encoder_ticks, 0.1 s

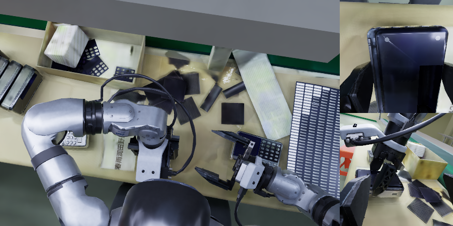R joints -38 -82 85 -17 33 -58 5, 173 -55 132, 25 97 -1, 94 -24 25, 79. L joints -86 56 -85 -26 -3 -12 -76, 155 55 44, -27 -6 -96, -5 100 -5, 70. Camera 94 12 935, 18 3 -98, 16 -99 0
1612,1118,3018,1851,2423,1393,2103,79,1075,2685,1085,1753,2013,1912,1181,70

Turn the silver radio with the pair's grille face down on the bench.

1612,1118,3018,1851,2423,1393,2102,80,1039,2668,1036,1751,2029,1932,1205,58
